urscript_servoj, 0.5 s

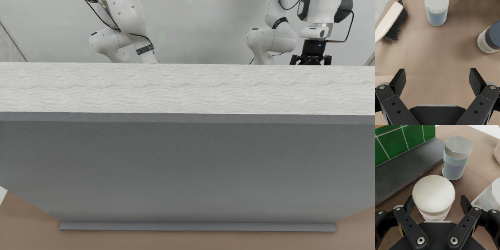R joints 31 8 1 -127 -70 124 126, 565 -236 103, 58 -56 -59, -69 -72 2, 87. L joints -16 -61 16 -158 18 127 -8, 372 448 273, 47 0 -88, 0 -100 0, 88. Camera 1055 -30 879, -60 0 -80, -1 100 1
servoj([0.5388, 0.1464, 0.0113, -2.2218, -1.2276, 2.1625, 2.1941]) # right
rq_move(2) # right
servoj([-0.2820, -1.0602, 0.2872, -2.7586, 0.3117, 2.2139, -0.1317]) # left
rq_move(0) # left

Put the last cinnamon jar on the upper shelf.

servoj([0.5171, 0.1955, -0.0047, -2.1876, -1.2456, 2.2085, 2.1986]) # right
rq_move(0) # right
